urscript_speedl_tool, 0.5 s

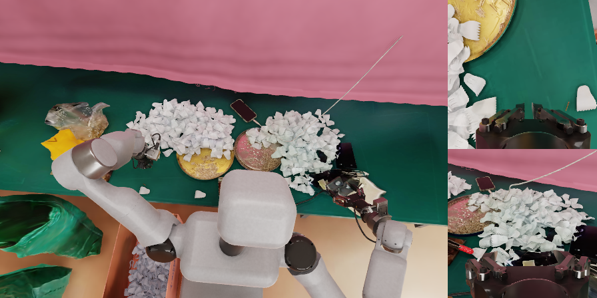R 510 1055 376, -25 58 78, 95 -1 31, 88. L -320 1154 507, 2 99 11, -30 11 -95, 11. Camera 1236, 2 89 46, 100 -2 0

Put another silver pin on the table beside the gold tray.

speedl(in_tool([0.000, 0.000, 0.000, 0.00, 0.00, 0.00]), a=5) # right
rq_move(0) # right
speedl(in_tool([0.125, -0.130, 0.038, 0.09, -0.02, -0.64]), a=5) # left
rq_move(223) # left
